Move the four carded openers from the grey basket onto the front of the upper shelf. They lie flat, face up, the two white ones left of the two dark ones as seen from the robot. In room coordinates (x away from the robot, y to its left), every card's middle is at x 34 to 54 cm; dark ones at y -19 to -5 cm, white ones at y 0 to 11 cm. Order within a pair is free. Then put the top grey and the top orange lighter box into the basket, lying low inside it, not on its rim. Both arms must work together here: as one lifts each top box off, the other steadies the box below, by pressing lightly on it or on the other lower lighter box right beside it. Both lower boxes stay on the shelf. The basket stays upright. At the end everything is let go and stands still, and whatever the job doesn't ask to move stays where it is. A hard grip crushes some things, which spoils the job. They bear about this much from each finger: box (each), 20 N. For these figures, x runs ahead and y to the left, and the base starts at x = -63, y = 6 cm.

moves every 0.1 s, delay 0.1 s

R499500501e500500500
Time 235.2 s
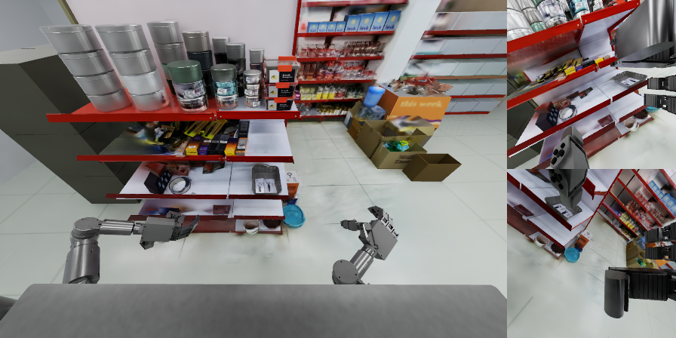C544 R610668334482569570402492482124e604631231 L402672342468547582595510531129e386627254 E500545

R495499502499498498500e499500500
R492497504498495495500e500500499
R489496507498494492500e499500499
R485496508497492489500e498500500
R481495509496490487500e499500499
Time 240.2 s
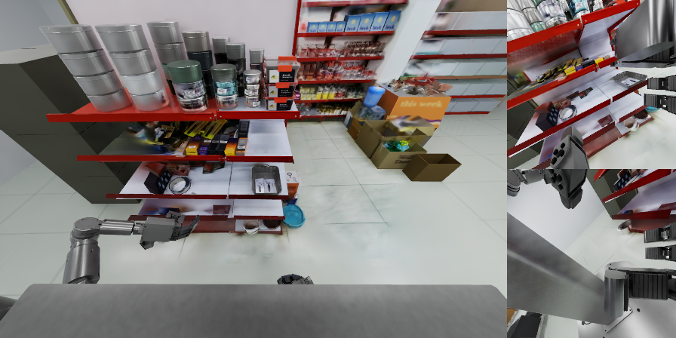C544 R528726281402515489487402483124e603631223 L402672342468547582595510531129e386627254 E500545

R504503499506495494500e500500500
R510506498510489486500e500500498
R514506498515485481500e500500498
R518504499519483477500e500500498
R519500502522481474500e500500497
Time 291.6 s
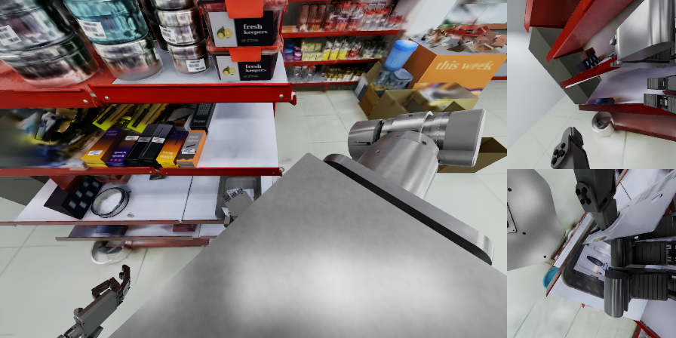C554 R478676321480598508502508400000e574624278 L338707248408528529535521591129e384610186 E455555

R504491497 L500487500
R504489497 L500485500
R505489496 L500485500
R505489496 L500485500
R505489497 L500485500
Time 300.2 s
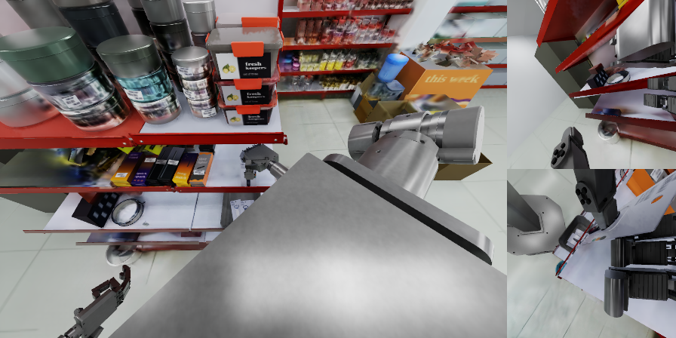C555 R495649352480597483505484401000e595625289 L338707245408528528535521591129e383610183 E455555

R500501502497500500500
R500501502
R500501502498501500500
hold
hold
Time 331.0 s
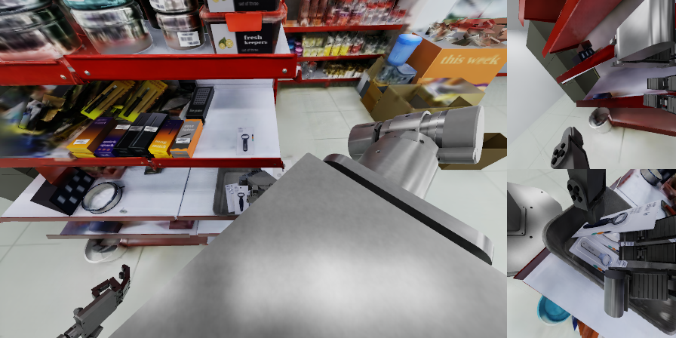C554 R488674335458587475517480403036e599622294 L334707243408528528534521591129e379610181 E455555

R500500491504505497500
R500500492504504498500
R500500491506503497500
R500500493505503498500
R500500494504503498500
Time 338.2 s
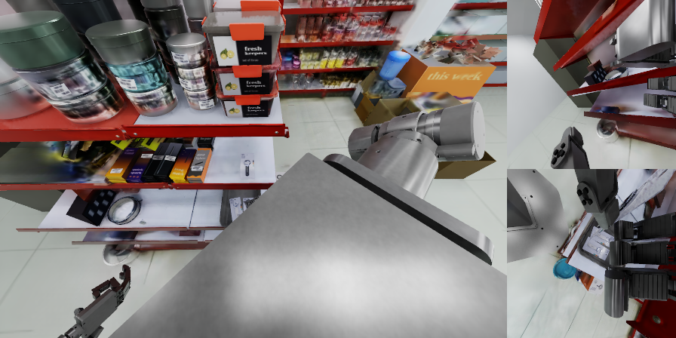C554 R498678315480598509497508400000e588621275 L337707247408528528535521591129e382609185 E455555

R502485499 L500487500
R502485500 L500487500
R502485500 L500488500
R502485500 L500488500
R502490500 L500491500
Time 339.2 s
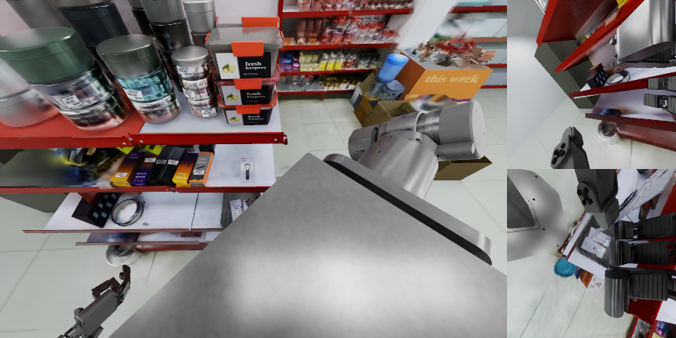C555 R500676312480598509497508400000e590620272 L337707245408528529535521591129e382609183 E455555

hold
hold
hold
Le503502501
Le504503501
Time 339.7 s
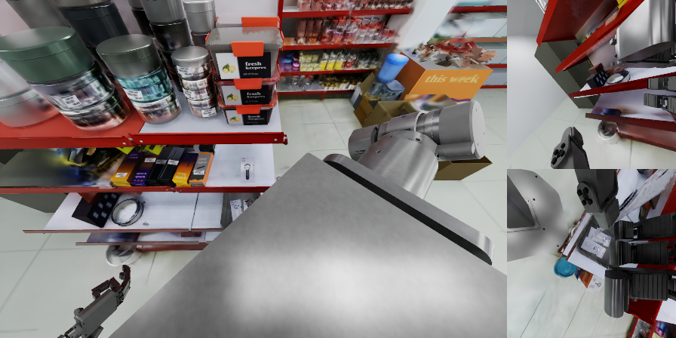C555 R500676312480598509497508400000e590620272 L337707245408528528535521591129e382609183 E455555

hold
hold
hold
hold
hold
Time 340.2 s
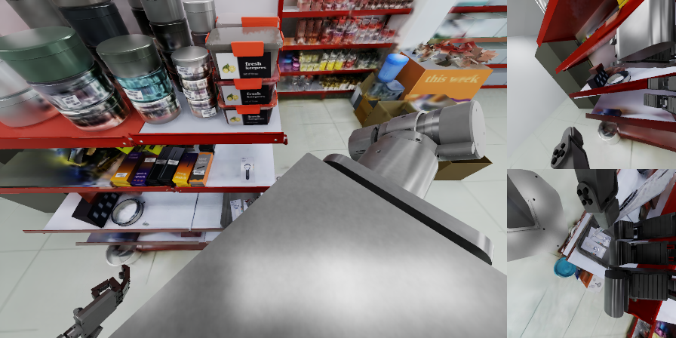C555 R500676312480598509497508400000e590620272 L337707245408528528535521591129e382610183 E455555

hold
hold
R502496502501500499500e502499501
R507488506504499499500e511499506
R513477511507497500500e522498513
R519468514509495500500e532496520
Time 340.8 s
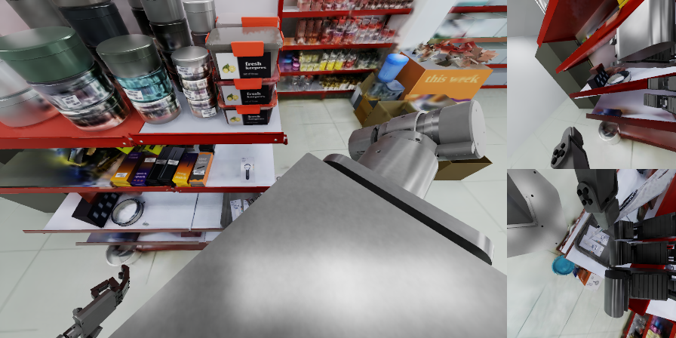C555 R502673314481597513498513401000e594620274 L337707245408528528535522591129e382610183 E455555

R523461515510494500500e537494525
R524456514510494500500e538491529
R524454513508494500500e537489532
R524455512506495500500e534487533
R522460511505495500500e529486532
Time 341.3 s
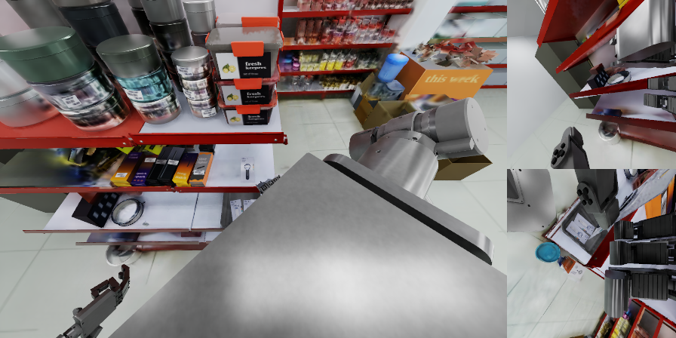C555 R514650322479594527508529405000e612616288 L337707245408528528535521591129e382610183 E455555

R518467509503496500500e523487528
R513475507502497499500e516490521
R507485505e509493513
R503495502e503497505
hold
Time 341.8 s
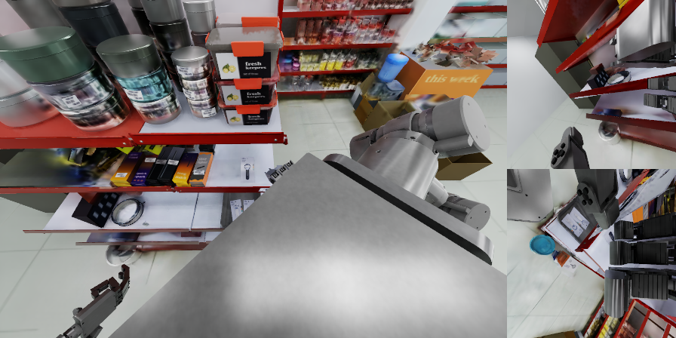C555 R521636326479593531513534407000e622611300 L337707245408528528535521591129e382610183 E455555

hold
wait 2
R500499506499500500500
R500499512498500500500
R501500514497500500500e507493500
R501500514e508492498
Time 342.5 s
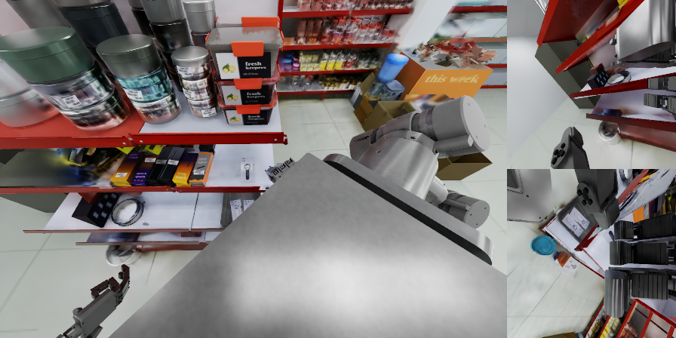C555 R521636329478593528514532406000e623610302 L337707245408528528535521591129e382610183 E455555

R502500512498500500500
R501500512497500500500
R501500513
R501500513498500500500
R500500513497500500500
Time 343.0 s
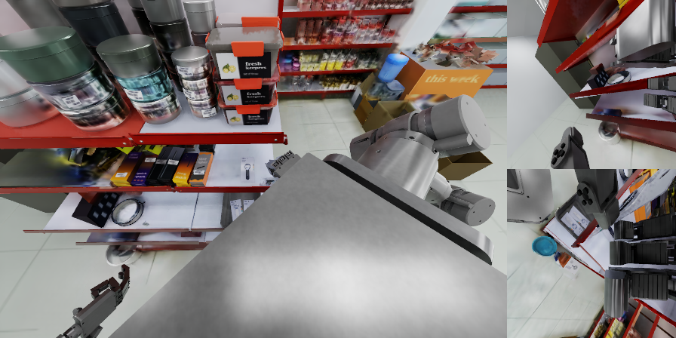C555 R522636336478595524514528405000e625608305 L337707245408528528535521591129e382610183 E455555

R500500513
R500503512494500500500
R500506511490500500500e504494509
R500508510490500499500
R500506507493500499500
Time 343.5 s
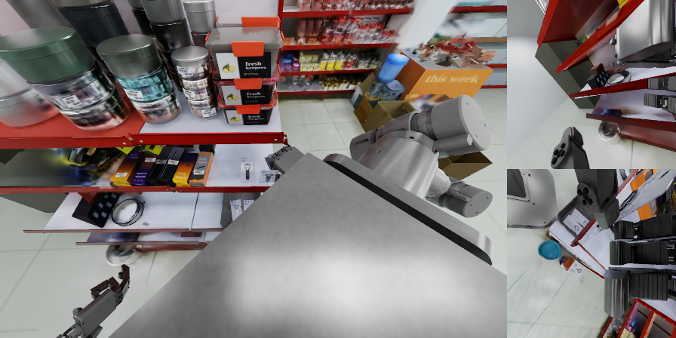C555 R522638343478597513513516402000e627606310 L337707245408528528535521591129e382610183 E455555

R500505507493500500500
R500506509491500500500
R500507509492500500500
R500506508493500500500e499495523
R500505507492500499500e498494525
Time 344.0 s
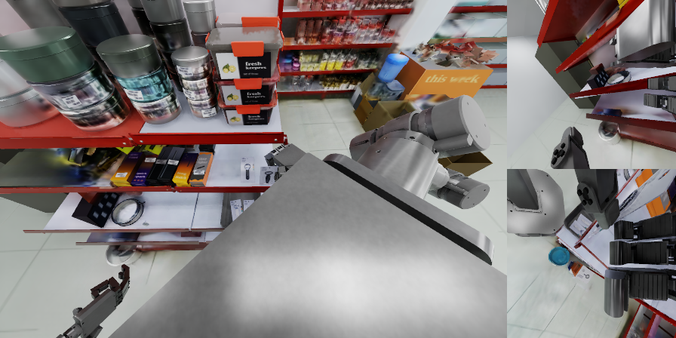C555 R522642347479598499513502401000e628604316 L337707245408528528535521591129e382610183 E455555

R500505507493500500500
R500505506493500500500
R500504505494499499500
R499503504495499500500
R500503504496500500500
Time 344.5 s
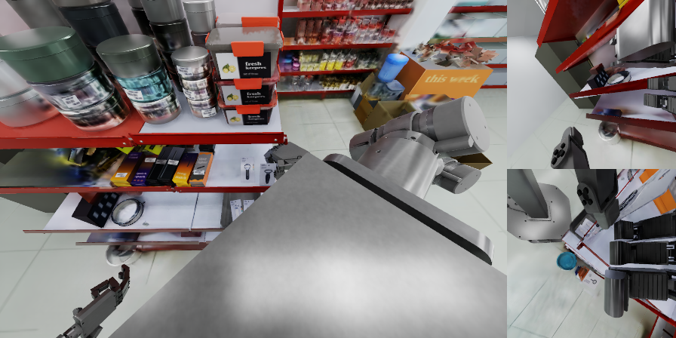C555 R522645350479597486514489402000e627600326 L337707245408528528535521591129e382610183 E455555

R500503504496500500500
R500503503496500500500e497494516
R500503503496500500500e496494516
R500502503497500500500
R500502502498500499500
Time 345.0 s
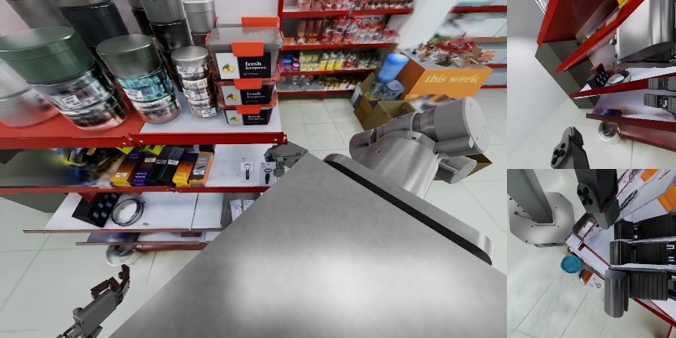C555 R522647352479595479514481403000e627598332 L337707245408528528535521591129e382610183 E455555

R500501502498500499500
R500501502497500500500
R500501502
R500501502498500500500
R500501501e497494512
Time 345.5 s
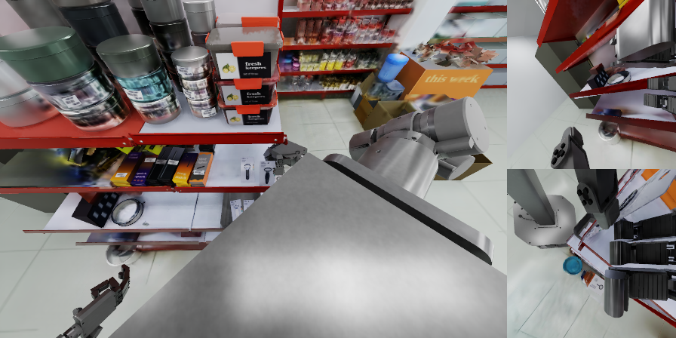C555 R522647353479595475513477404000e626596335 L337707245408528528535521591129e382610183 E455555

R500502501498500500500e496494512
R500501502
R500501502498500500500
R500501502497500500500
R500502502
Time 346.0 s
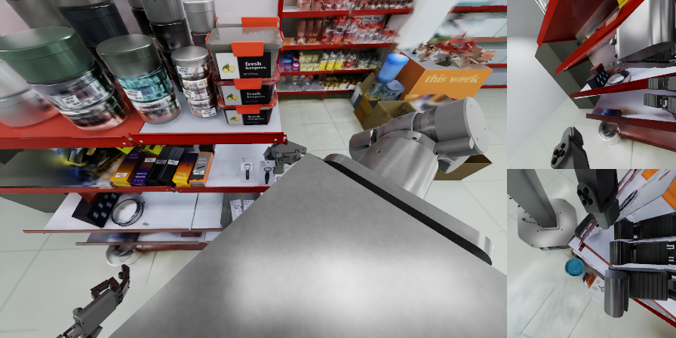C555 R522648354479593471513474404000e625594340 L337707245408528528535521591129e382610183 E455555

R500501502498500500500
R500501501
hold
Re497496507
Re497496507
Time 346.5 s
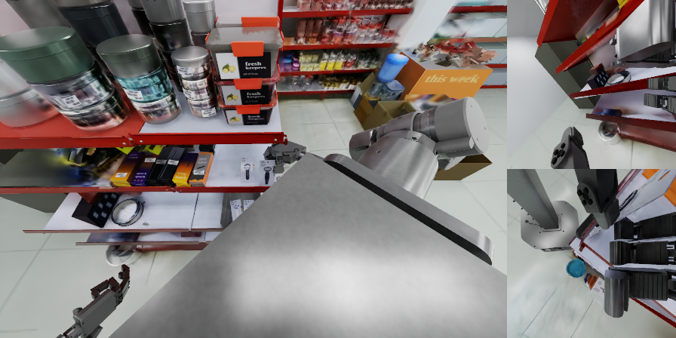C555 R522649355479593469513471405000e625592342 L337707245408528528535521591129e382610183 E455555

hold
hold
hold
hold
R499498501505501498540
R498497501511502498540
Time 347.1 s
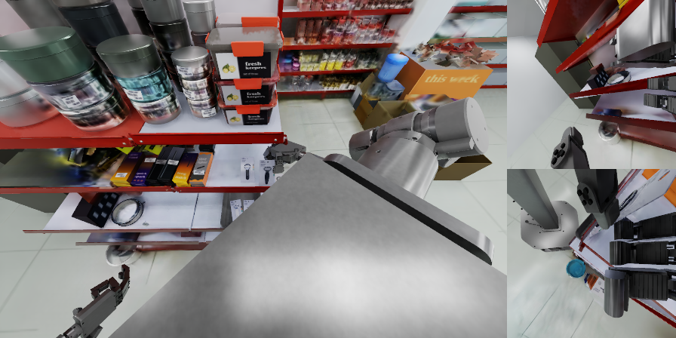C555 R522649355480593471513473405010e624593342 L337707245408528528535521591129e382610183 E455555

R497495501513502499528
R497495501513502498512
R496495501513502499505
R497496500513502499500
R497497506506503498500
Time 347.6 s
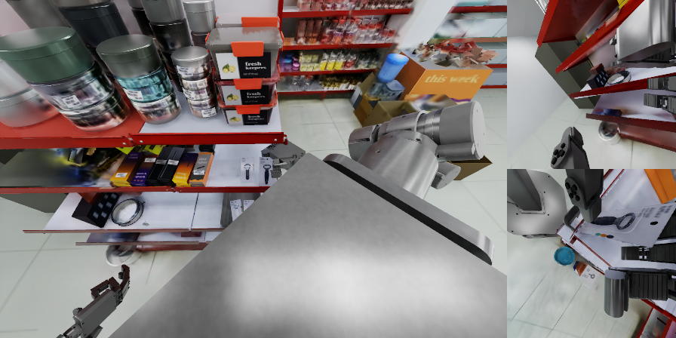C555 R521647356484599495509497401047e622604331 L337707245408528528535521591129e382610183 E455555

R496498512499504499500
R496499513498505499500e493509491
R497500507499503499500e496507489
R498501507498501500500
R499503512497501498500
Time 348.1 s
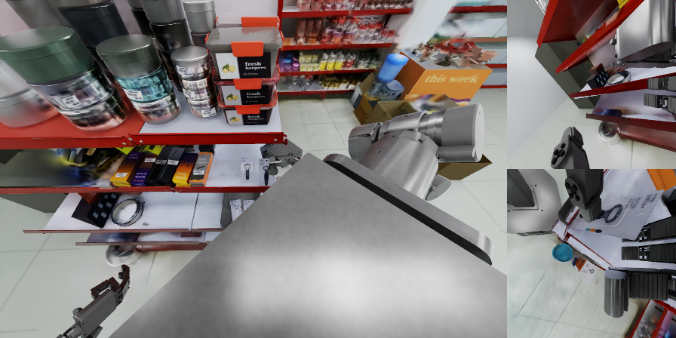C555 R519647360486599497503497400047e618610326 L337707245408528528535521591129e382610183 E455555

R499503513497501498500
R499503513497501499500
R500501507
R500503506498501499500
R499506510497501498500
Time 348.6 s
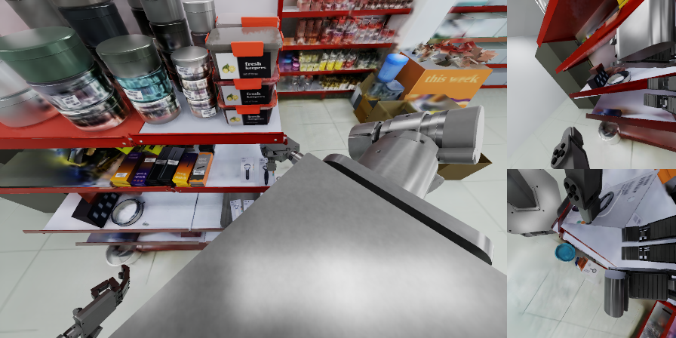C555 R519649366488599492501492400049e617609331 L337707245408528528535521591129e382610183 E455555

R499507512497501497500
R499507512497501498500
R499505509497501499500
R500506507498500498500
R499509507498500498500
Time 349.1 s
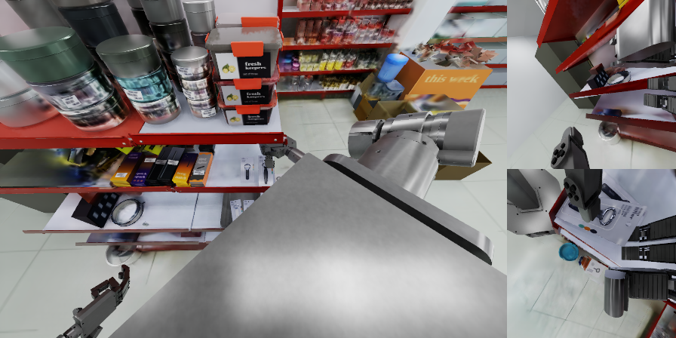C555 R519652371492599487499487401049e615608335 L337707245408528528535521591129e382610183 E455555

R499510508498500499500
R500510507498500499500
R500509506
R500507506498500499500
R500505504e499495508
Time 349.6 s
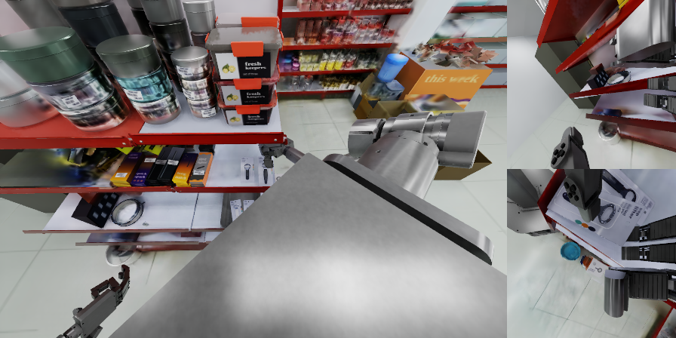C555 R518658375495598484499483401049e614607338 L337707245408528528535521591129e382610183 E455555

R500505502
R500506502
R500506502
R500505502499500499500
R500504502
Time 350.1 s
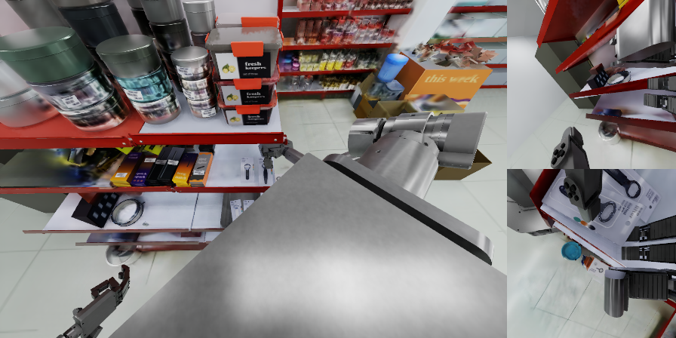C555 R518661376495598482499482402049e613606340 L337707245408528528535521591129e382610183 E455555

R500504502
R500504501
R500503501
R500503501
R500502501
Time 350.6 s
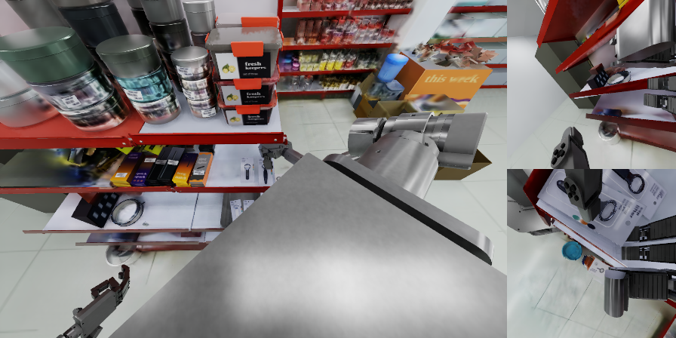C555 R519664377496598481498481402049e613606340 L337707245408528528535521591129e382610183 E455555

R500502501499500500500
R500502501
R500502501
R500502500
R500502501
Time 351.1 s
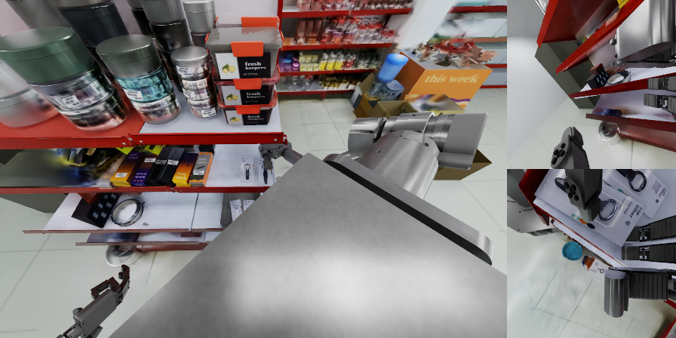C555 R518665378496598481498481402049e612606340 L337707245408528528535521591129e382610183 E455555

hold
R500501501
R500502500499500499500
R500502500
R499502501
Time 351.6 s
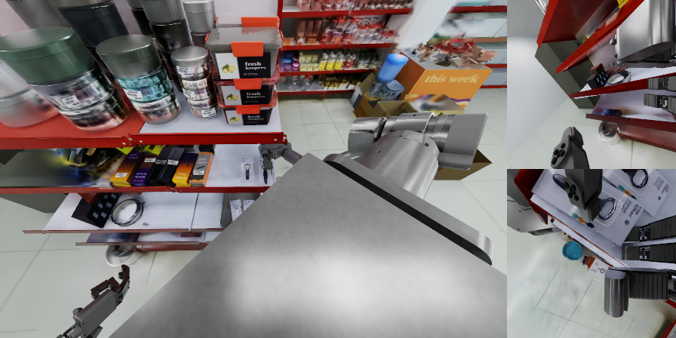C555 R518666378496598480498480402049e612606341 L337707245408528528535521591129e382610183 E455555

R500501501
R500501501
hold
hold
hold
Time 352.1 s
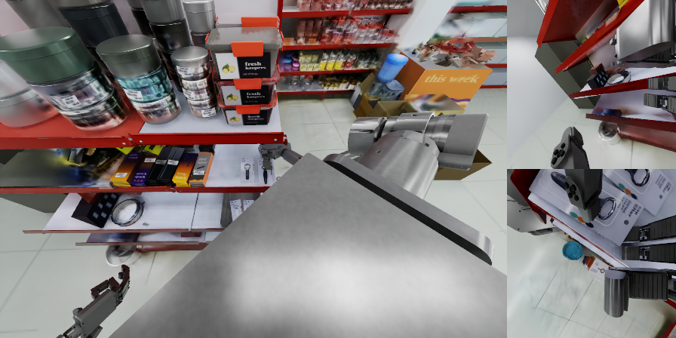C555 R518667378497598480498480402049e612606341 L337707245408528528535521591129e382610183 E455555

hold
R502498499500499500540
R505496498500499500540
R506496499501500500517
R507496499502500501505
R506497503
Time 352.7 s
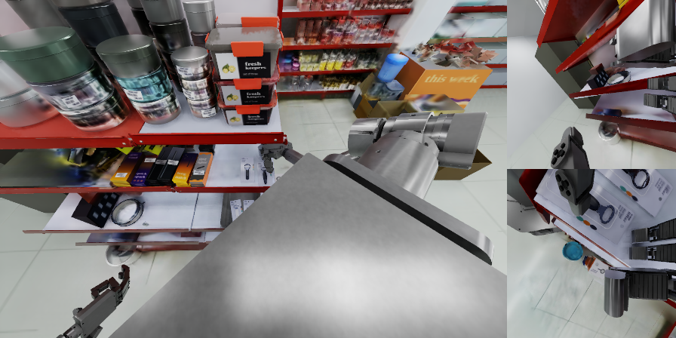C555 R520666378496598480499480402085e614605341 L337707245408528528535521591129e382610183 E455555

R504499507502500501500
R502494507502499501500
R501489506502498500500
R500488505
R500488500502498501500
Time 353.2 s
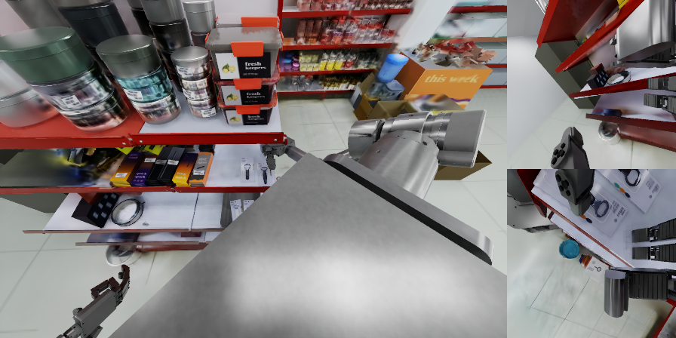C555 R521662381495599484501484401087e616601342 L337707245408528528535521591129e382610183 E455555

R500488497503497502500
R500487496503497502500
R500487496502497502500
R500491497501497501500
R500497498
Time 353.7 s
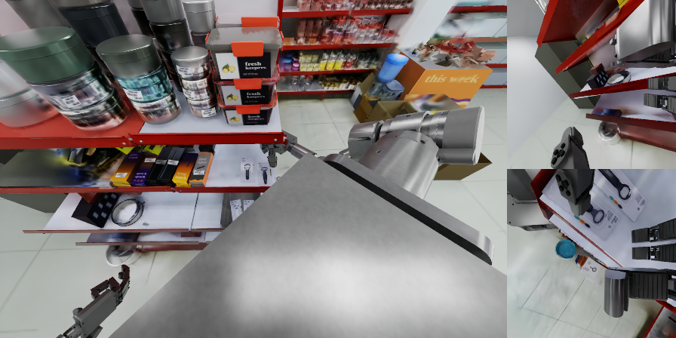C555 R521656380492599488506488401087e619597343 L337707245408528528535521591129e382610183 E455555

hold
hold
hold
R499500498e500502497
R497500491500499501500e502505492
R495500481500497503500e504507486
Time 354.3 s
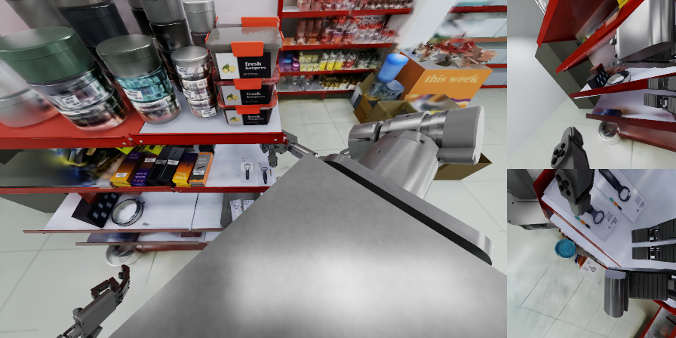C555 R521655379492599488507489401087e620598342 L337707245408528528535521591129e382610183 E455555

R492501472500495505500e506510479
R491501465501494506500e507513471
R490498459501494506500e508513465
R490496455501493505500e508513461
R491493453502493506500e508510456
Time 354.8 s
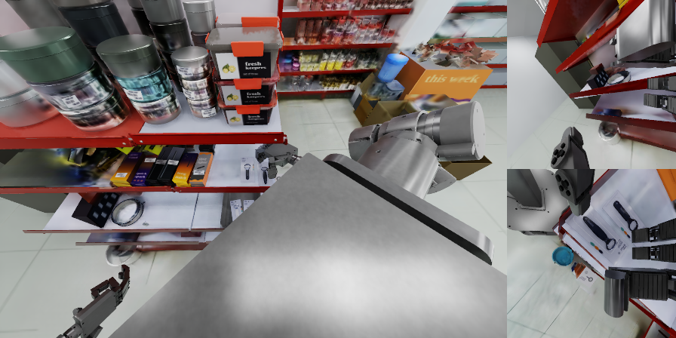C555 R516655361484598488519491402087e623603328 L337707245408528528535521591129e382610183 E455555

R492491452503494506500e508507453
R492490452503494504500e506505451
R493488454504495503500e504501450
R495487457505496503500e503497451
R495488461504496502500e502494453
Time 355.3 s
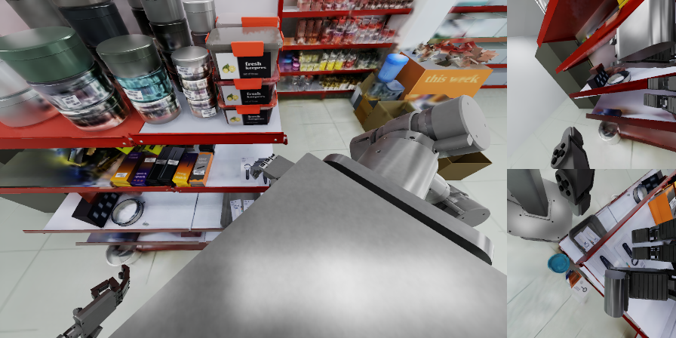C555 R512650335477597492530500405087e626606303 L337707245408528528535521591129e382610183 E455555

R496489466505496500500e500492456
R497491471505497499500e498491461
R497492476504498499500e497491466
R497494481503498499500e497492473
R499496487503499498500e497493481
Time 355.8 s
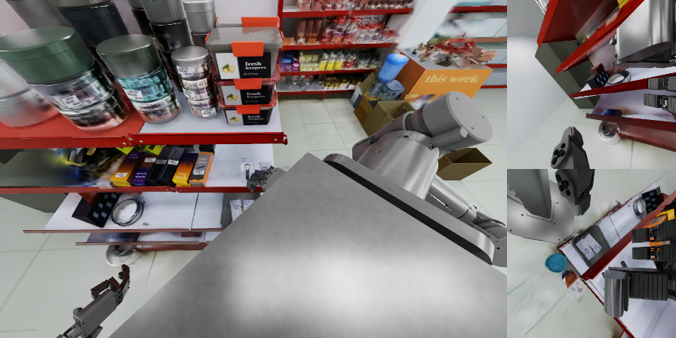C555 R510645318477597498536507407087e626603282 L337707245408528528535521591129e382610183 E455555

R499497493e498496489
R499499497e499498496
hold
hold
hold
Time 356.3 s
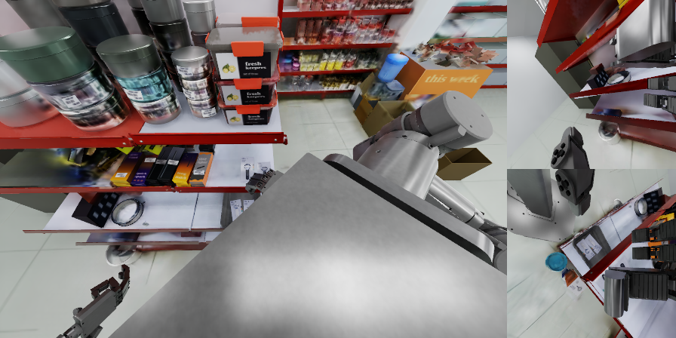C555 R509644316479598500537508407087e625602277 L337707245408528528535521591129e382610183 E455555

hold
R499501499e500501502
R497506497e498503502
R495513493500499500500e495506503
R492520489500498500500e492510504
R490526488499498500500e489513505
R489530487500498500500e486515507
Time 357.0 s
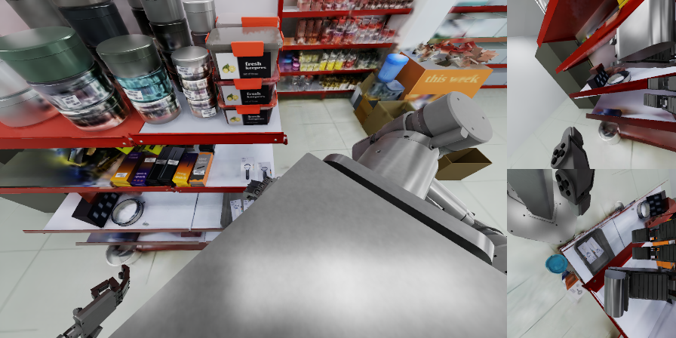C555 R506651311479598499539507408087e622605279 L337707245408528528535521591129e382610183 E455555

R488534487500497500500e484517508
R487537488e481518509
R488538490501498500500e479519510
R488538492501497501500e478518511
R489539495500497500500e477517512
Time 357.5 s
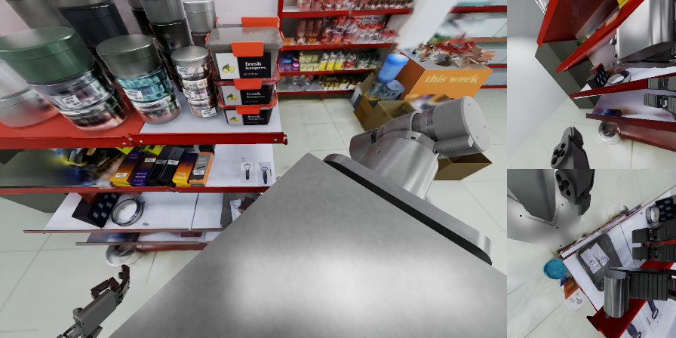C555 R500672304478598497543507410087e612615284 L337707245408528528535521591129e382610183 E455555

R490538497501497500500e476517513
R491535499e476515514
R492532502501498500500e476514513
R493530504e477511513
R494526505501498500500e478510513
